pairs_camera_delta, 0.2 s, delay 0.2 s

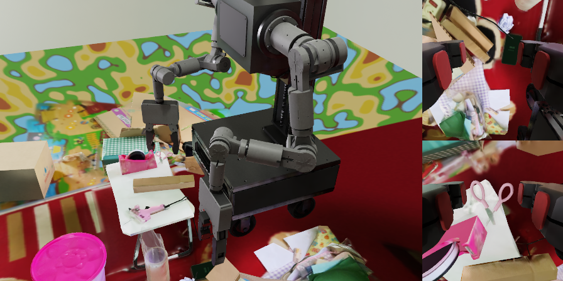R -248 49 2041, 1 82 57, 100 4 -7, 106. L -2 407 1468, -6 83 55, -35 -53 77, 106. Base. Camera 1435, 0 -83 -56

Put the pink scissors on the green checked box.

R: position x=-2 y=+9 z=+7 | L: position x=+0 y=+0 z=+0 rotation rx=+0.1 ry=+0.0 rz=+0.0 | base forward=+0 left=+0 turn_left=+0.0
